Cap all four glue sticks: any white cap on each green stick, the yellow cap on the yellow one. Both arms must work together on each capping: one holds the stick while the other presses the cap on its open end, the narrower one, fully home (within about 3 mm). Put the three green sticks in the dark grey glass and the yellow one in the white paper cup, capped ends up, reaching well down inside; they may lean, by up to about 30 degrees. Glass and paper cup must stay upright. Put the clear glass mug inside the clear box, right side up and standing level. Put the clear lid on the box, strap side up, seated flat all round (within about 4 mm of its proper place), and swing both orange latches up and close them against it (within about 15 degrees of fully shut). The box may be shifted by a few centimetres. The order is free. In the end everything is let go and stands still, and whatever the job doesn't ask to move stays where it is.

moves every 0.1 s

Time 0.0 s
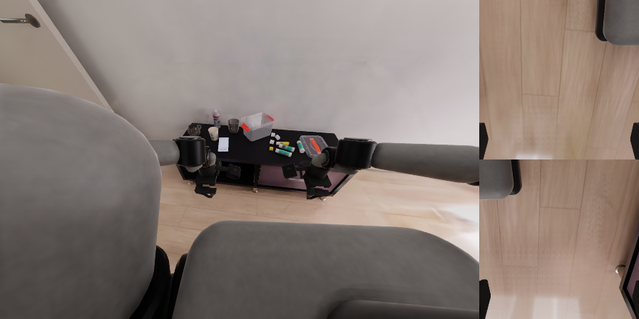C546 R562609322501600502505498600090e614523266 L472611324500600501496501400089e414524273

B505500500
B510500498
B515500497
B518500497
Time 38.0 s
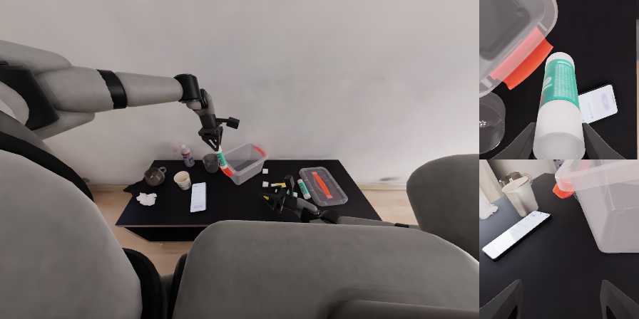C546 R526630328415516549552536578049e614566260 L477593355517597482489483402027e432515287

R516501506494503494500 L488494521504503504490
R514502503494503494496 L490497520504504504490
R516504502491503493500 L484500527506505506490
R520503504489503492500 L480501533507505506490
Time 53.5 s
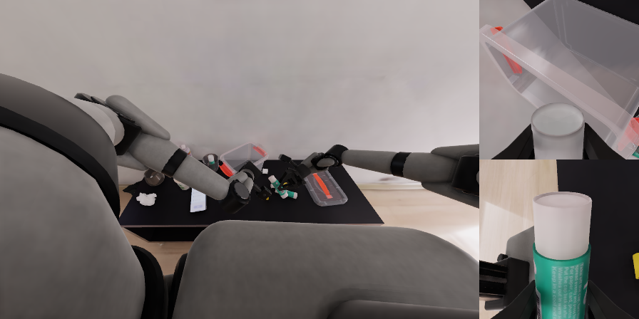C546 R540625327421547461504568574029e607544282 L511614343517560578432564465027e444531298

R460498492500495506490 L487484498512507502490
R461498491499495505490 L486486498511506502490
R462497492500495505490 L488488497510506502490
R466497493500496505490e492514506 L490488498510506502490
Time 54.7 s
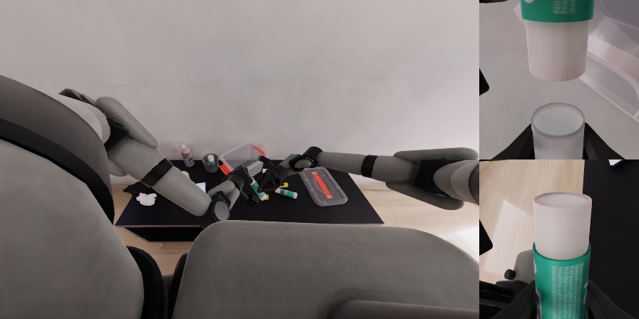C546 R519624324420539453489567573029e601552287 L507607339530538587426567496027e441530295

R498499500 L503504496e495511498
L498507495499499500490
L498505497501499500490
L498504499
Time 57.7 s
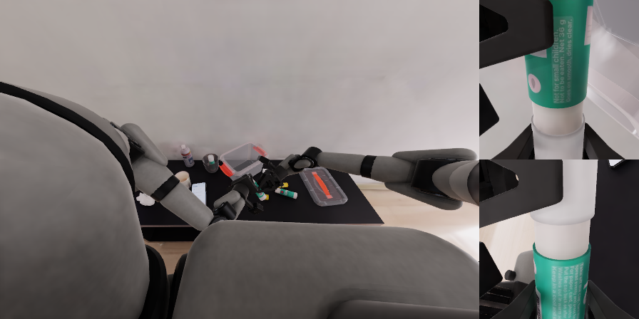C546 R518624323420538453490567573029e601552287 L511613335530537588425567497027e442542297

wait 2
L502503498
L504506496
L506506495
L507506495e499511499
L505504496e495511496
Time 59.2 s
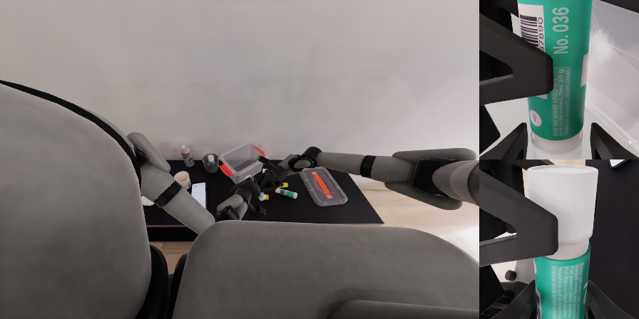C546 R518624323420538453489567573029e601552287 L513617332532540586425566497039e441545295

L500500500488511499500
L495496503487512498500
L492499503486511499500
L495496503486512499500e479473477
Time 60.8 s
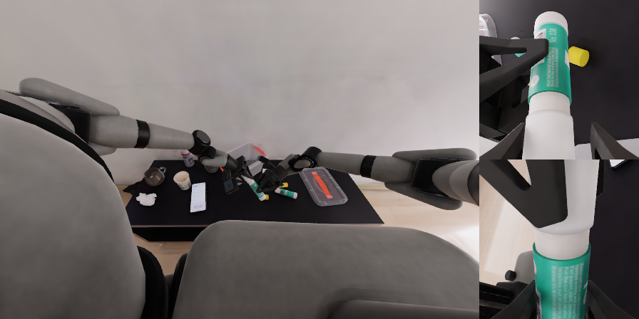C546 R518624323420538453489567573029e601552287 L511616332565575491424565497039e434526291

L505498498484513497500
L506498499491507497500
L506499498497502498500
L504498498
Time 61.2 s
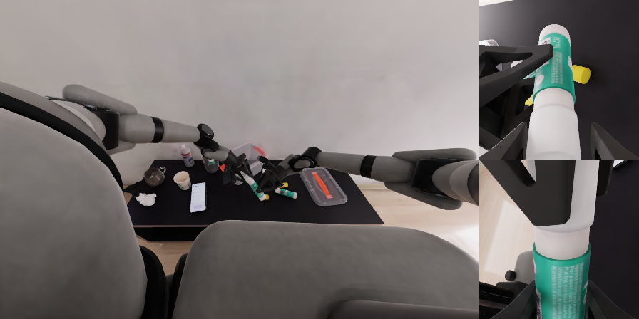C546 R518624323420538453489567573029e601552288 L512615332565573478425566497039e439530296

L503499499
L503499499
L503499499
L502499499
L502499499
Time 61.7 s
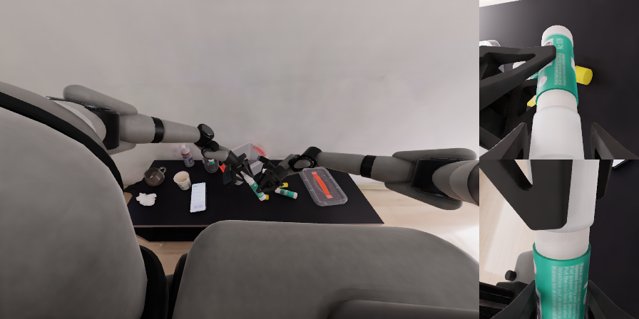C546 R518624323420538453489567573029e601552287 L512615332565572478425566496039e439530296

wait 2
L500499499
L500498497
L499498498500500500462
L499499500500500500462
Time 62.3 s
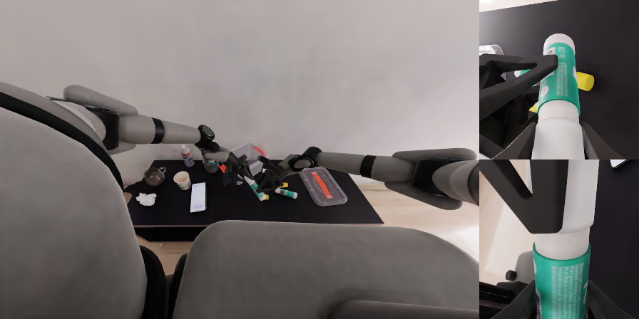C546 R518624323420538453489567573029e601552287 L513615330566572477426567496027e439530296

L498499502501499500475
L499499502501499500475
L498498502501500500475
L500501500
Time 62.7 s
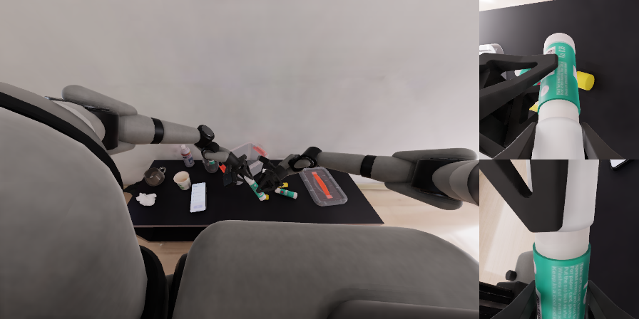C546 R518624323420538453489567573029e601552287 L513615331566572477426567496027e438530296

L502503498
L504504498
L503503499
L503504498
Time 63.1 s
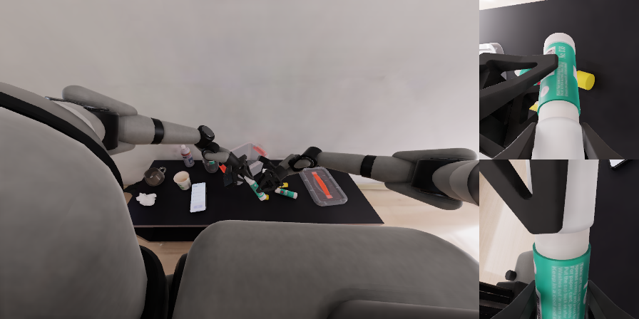C546 R518624323420538453489567573029e601552287 L513616331566572478426567496027e438530296

L504505497
L505506496
L504505496
L503504497
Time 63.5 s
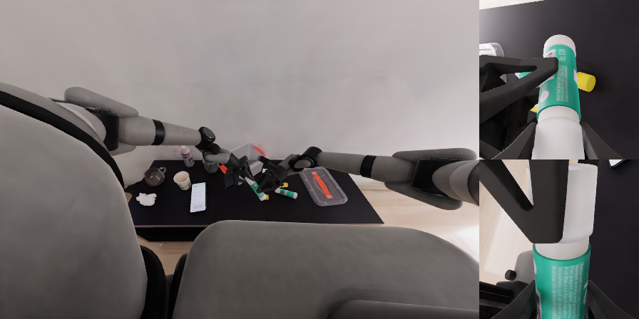C546 R518624323420538453489567573029e601552287 L514616330566572478426567495027e438530296

L503503497
L503503497
L502503497
L502503497
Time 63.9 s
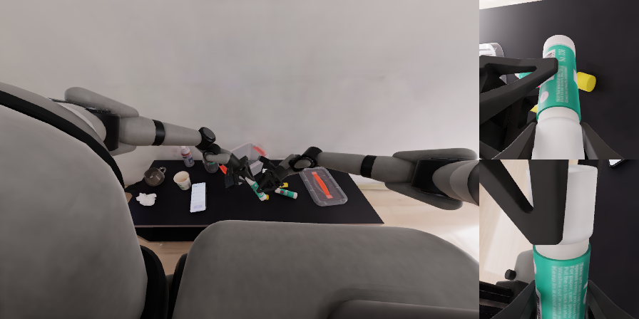C546 R519624323420538453489567573029e601552287 L514617330566572478426567496027e438530296

L502502498
L501501498
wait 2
L501502498
L503503497
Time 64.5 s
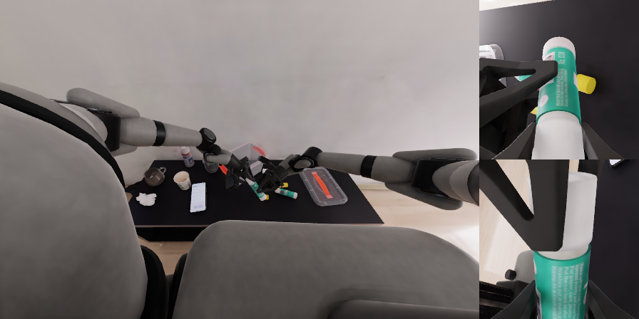C546 R519624323420538453489567573029e601552287 L514617330566572478426567496027e439531296

L503504497
L504504497
L503503497
R498499500 L503503497
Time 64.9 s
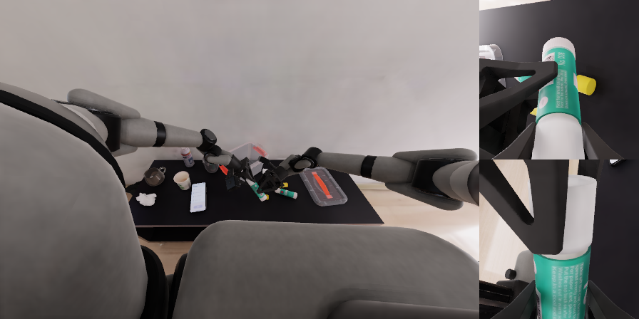C546 R519625323421539453490568573029e601552287 L515618329566572478426567496027e439531296

R498499500 L502502497
R498499500 L502502498
hold
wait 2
R499499501500500501521 L500500500
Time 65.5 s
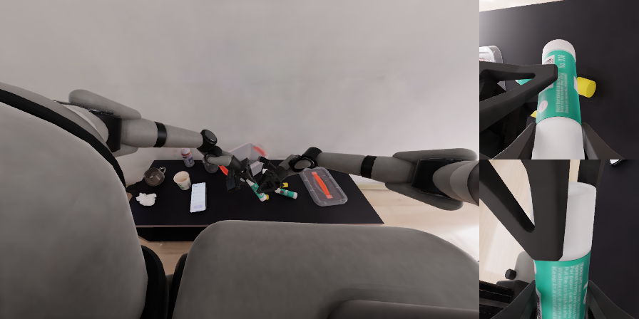C546 R519625323421539453490567573029e601552287 L515618329566572478426567496027e439531296

R499499501500500501521 L500499500
R499499501500500501519 L499498501
R504503500 L495497504
R505503500 L494497505
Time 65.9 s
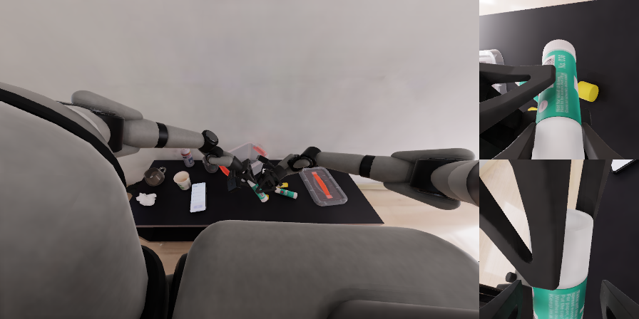C546 R517623323420537453488567573049e601552288 L516618328566571477426567496027e439531296

R504503500 L493496506
R516499506502501498500 L482489510500496502490
R529495513504502498500 L471482514500494504490
R537492518505502497500 L463476520502492505490
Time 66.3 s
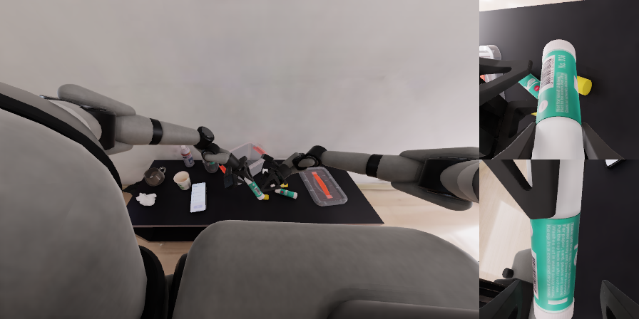C546 R524622326420540455490565575049e603550286 L511615330565573478424565493027e438528295

R524494513503501498500 L474483515502494504490
R522502507506503496500 L478481516501492506490
R526508504511505494500 L479475520500488508490
R528510504510506493500 L480473523502488508490
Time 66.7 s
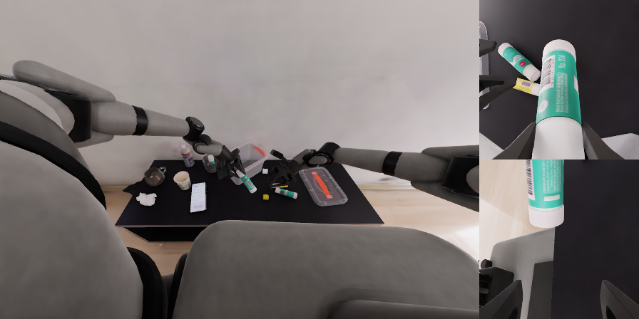C546 R533622330420548465498557582049e607545282 L504608335560579485420558484027e436521291

R529512502509506493500 L479471525503488508490
R529511504512506493500 L479471523501487509490
R527510503510505493500 L479474521502488508490
R529511502510506492500 L478473523503488508490
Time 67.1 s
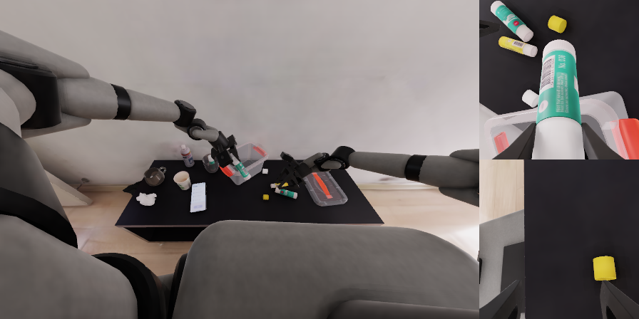C546 R543626332423560479510544589049e612541276 L498600342552585494417548473027e436512287

R530510503513506492500 L476472523501486510490
R526509502510505494500 L480475521502488508490
R530510503510506493500 L480476523503488508490
R532512504513507492500 L475479525501485510490
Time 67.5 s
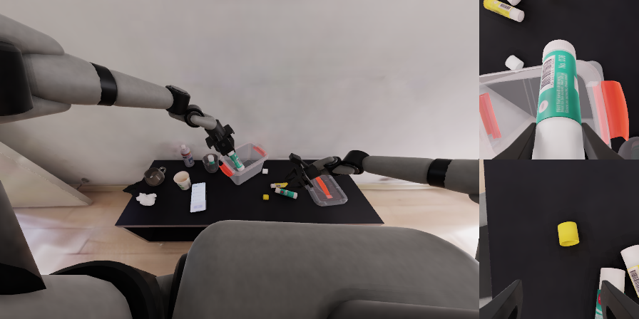C546 R554628334428569497520526594049e615537271 L492593348541591501417537460027e436507284

R525510500508505494500 L480482519502489507490
R526511500508506494500 L480484521503488507490
R530512503513507493500 L475487524501485510490
R525512498508505494500 L481488518501489507490
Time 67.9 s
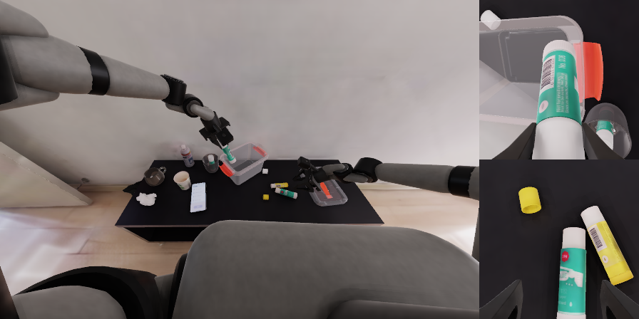C546 R564631336435575513530509595049e617535267 L485589356528596507420527446027e437504282

R515522498505504496500 L484490519502490507490
R509532504508504496500 L480493522502487509490
R505529502505503496500 L484493519502489507490
R499514498 L481497520502488508490
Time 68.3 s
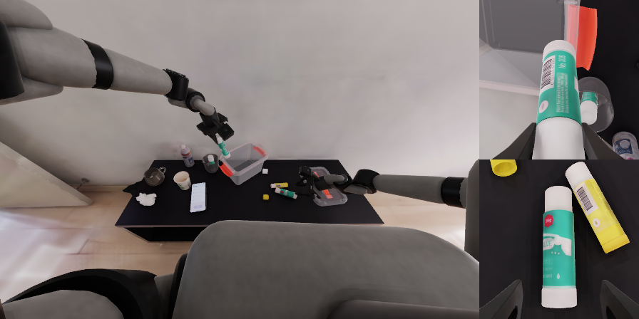C546 R569641336440577521535501594049e617539267 L480589362516598511426519436027e440503284

R498503500 L476502524501485510490
L474507526501483512490
L475511526501483512490
L478514522501485510490e508512516
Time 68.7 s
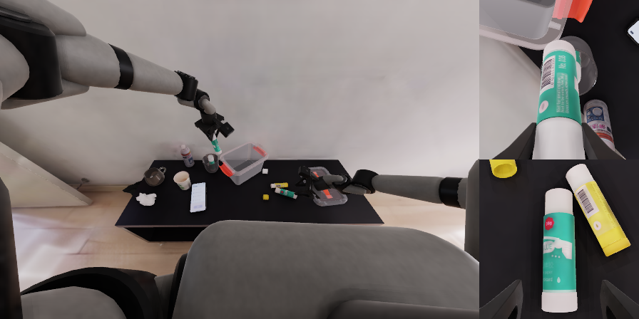C546 R568641336440577522535501594049e617540267 L471594372496599513440509421027e444505289

L480512519501487509490e506512514
L482508517501489507490
L489501512501494504490
L491500510501495503490
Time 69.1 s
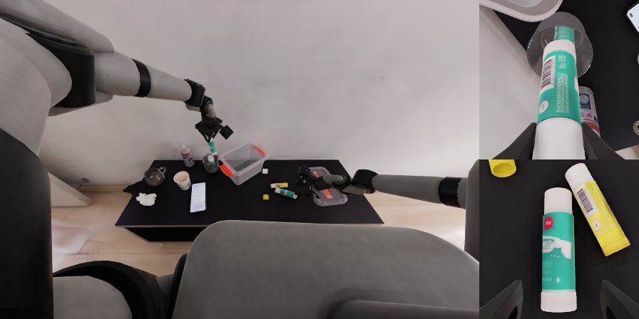C546 R568641336440577522535501594049e617540267 L466599376486598512449503414027e447509293

L488500511502494504490
L488500511502494504490
L490500509501495503490
L490499508501496503490
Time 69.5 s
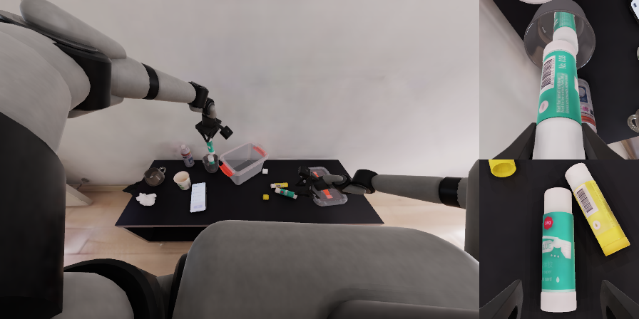C546 R568641336440577522535501594049e617540267 L464601379481597511454501411027e449511295

L491498508501496502490
L492497507501496502490
L491497507502496502490
L491497507502496502490
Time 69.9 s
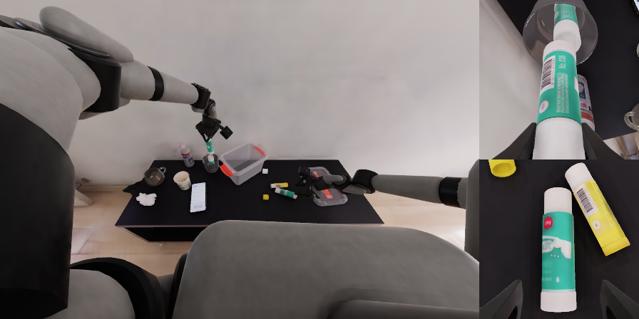C546 R568641336440577522535501594049e617540267 L463602380478597511457500410027e450512297

L491497507501497502490
L493496505
L495495504
L495494504
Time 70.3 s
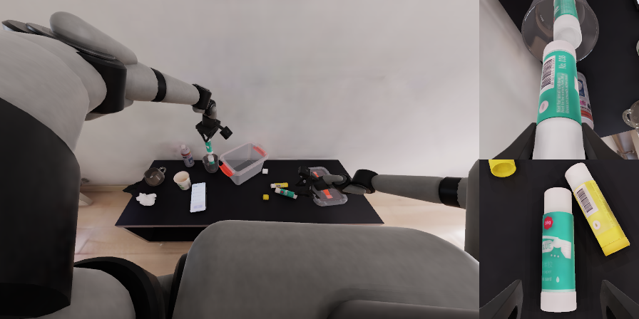C546 R568641336440577522535501594049e617540267 L462602381476597510458499409027e451513298

L495494504
L495494504
L496496502
L496497501
L498498501
L498498501
L498498501
L498498501
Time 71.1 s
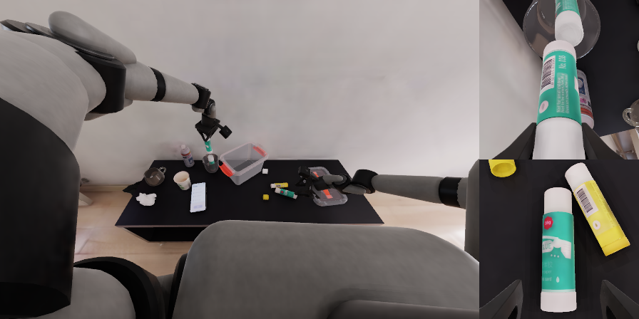C546 R568641336440577522535501594049e617540267 L461602381476597510459500409027e451512297

hold
hold
hold
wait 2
R497501508500493500500 L496502504501506501490
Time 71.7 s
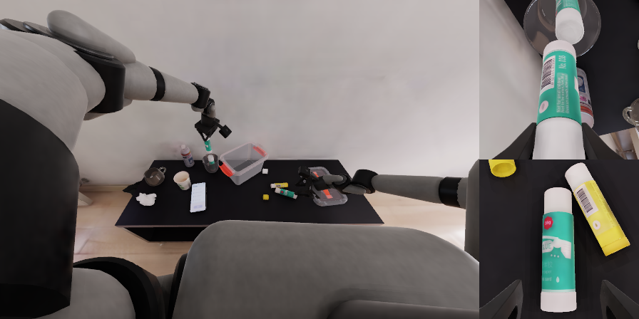C546 R568642336440577520533501594049e616540268 L461601382476596511458500409027e451513297

R494502516500486500500 L491504509501512502490
R490499523501482502496 L490511509501511501490
R486499521500482502500 L492518507501509501490
R486502518500482501500 L500528501500506500490
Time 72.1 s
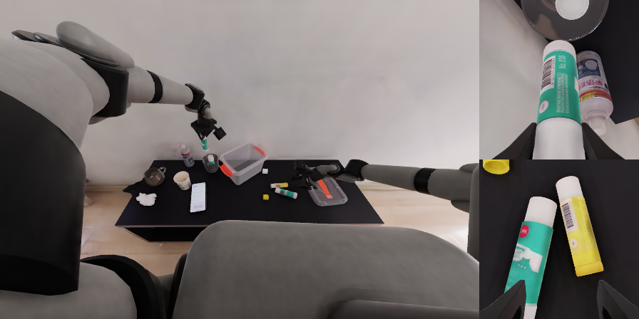C546 R566642345437578507511500599045e612546275 L456604385475595516446500416027e451515298

R485502517500482502500 L504533499
R483514514500485502500 L507536498
R480526509499488502500 L505536499
R480529498498493502500 L503537495
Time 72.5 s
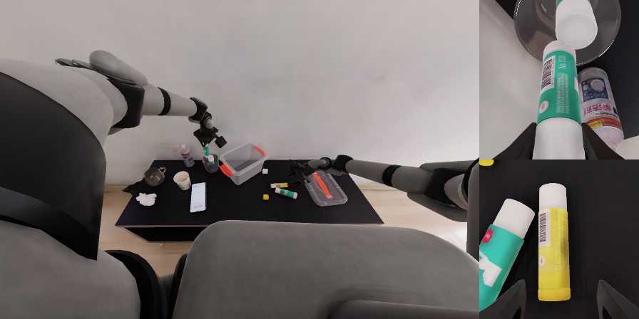C546 R562648351437577496494500600045e606555283 L456614386475595517445501416027e451521301

R483523495499497502500 L504540491
R491512497 L505537487
R496506501 L506534490497501499490
R497504500 L505523500
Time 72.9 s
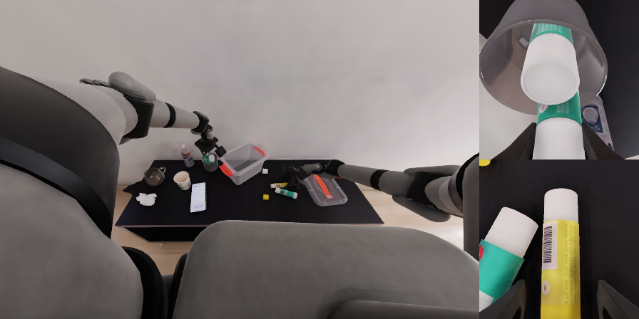C546 R559654350436577494492501600045e603560284 L455626383475596515445499416027e452527302

R497502500500500501460 L507515503501501499514
R498501499500500501460 L506510499500501499512
R499500500500500501471 L505505499500501499510
R500500500500500500478 L505503500
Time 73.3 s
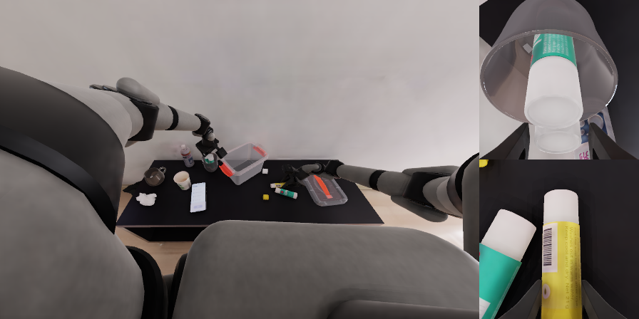C546 R558654350436577494492501600023e602560285 L456629383475596515445499417037e453529303

R500500500500500500478 L504502500
R499500499500499501478 L504503500
L504503500
R507480498499500501490 L509482496500499497500
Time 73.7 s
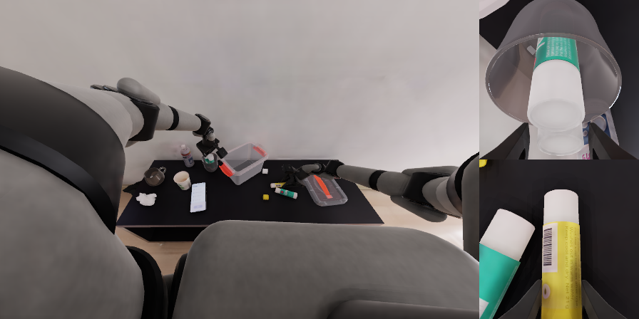C546 R558653350435576494492501600023e603559284 L457628383476596516445500417037e452528303

R515459496498500501490 L512460492499498495500
R519460488493501502490 L517459488498496492500
R518472482490503503490 L518472485498493491500e484482487
R511483474489502504490 L518488479496493491500e484491489
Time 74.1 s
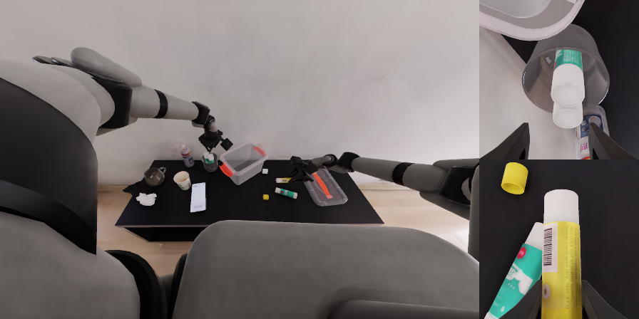C546 R562639346431572489493508599023e609550280 L467616378487598513449505414037e448519299

R507489468487502504490 L523493475494494489500
R508485472487503504490 L522490478495493489500
R508486474488502504490 L520487482496493490500
R508485475489502505490 L523489481496494489500
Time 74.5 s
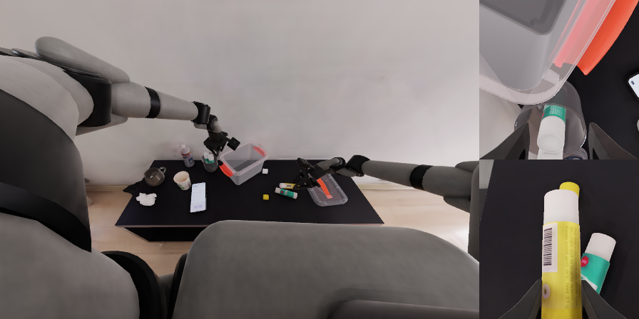C546 R563634335426564480494523597023e613546275 L477614369502600505457506410037e443517295

R507484472488502505490 L525491479496493488500
R507486473488502504490 L523493482497494490500
R507485475488502505490 L523495483498494490500
R506483473488502506490 L526498481497493488500
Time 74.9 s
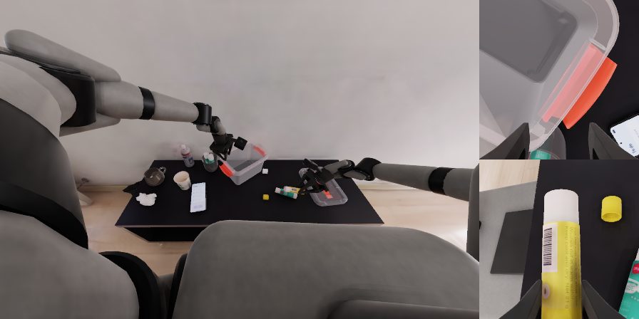C546 R564628325420554473493537593023e615542271 L488612360518598501465507407037e440516293

R506486473488502504490 L524500482497494489500
R505493485493502502490 L523504483497494489500
R503496496 L525508479496493488500
R501498498 L524509479495493489500
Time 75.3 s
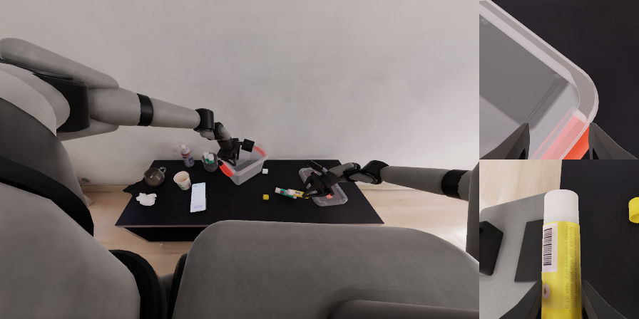C546 R565626320418550470494544590023e616540269 L498614352533594498474508404037e438518292

R501498498 L523512480495494489505
R501498498 L525514482496494489505
R501498498 L525516479496494489500
R501499498 L526517479496494489500e492523500
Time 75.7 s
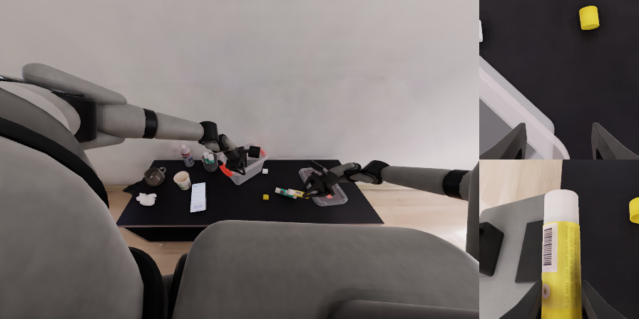C546 R565625320418549470494544590023e616539268 L509619345547588497482506402040e436524293

L525518480496494489500e492526500
L524520478495494489500
L514513485496496493500
L516513487497497493500
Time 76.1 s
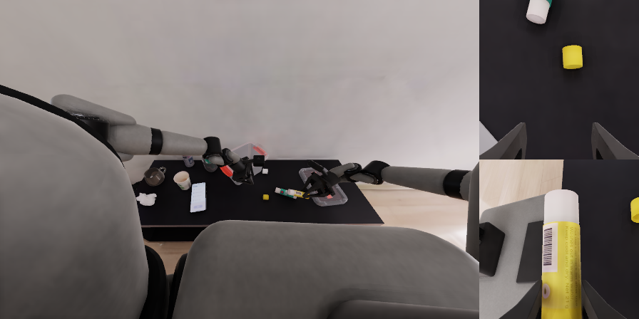C546 R565625319418549470494544589023e617539268 L516625338557582497490503401040e435533293

L522517488498496492500
L526522483496496491500
L520516485496498493500
L511515494498498497500
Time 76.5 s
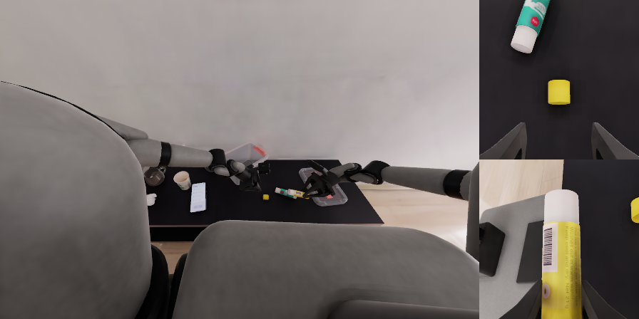C546 R565625319418549470494544589023e617539268 L525632333565576496494501400040e436541295

L508516499
L509516497
L508514496500500499500
L506511498
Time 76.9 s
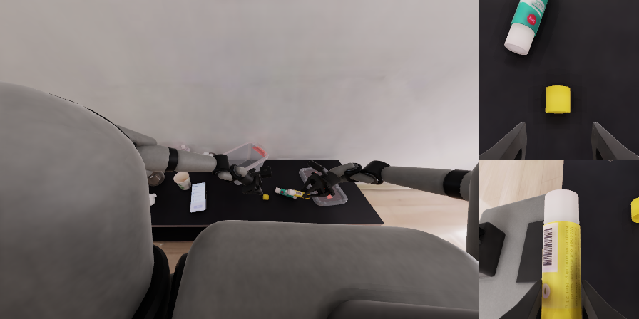C546 R565625319418549470494544589023e617539268 L527637333565576497495501400040e438545296

L504509499
L504507499
L504505500
L504505500500500499500
